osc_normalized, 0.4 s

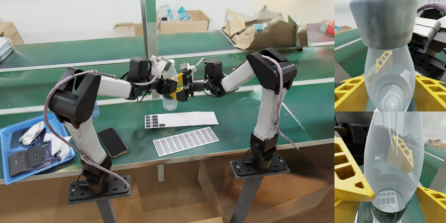R 326 -17 187, 18 98 -12, 98 -18 1, 87. L 330 -8 220, 52 -80 -28, -83 -55 3, 60. Camera -497 141 754, 76 -12 -64, -16 -99 0

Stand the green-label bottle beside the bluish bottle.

[-0.048, -0.239, 0.010, 0.003, 0.000, 0.003, -0.87, 0.027, 0.187, -0.035, 0.002, -0.002, 0.267, -0.05]
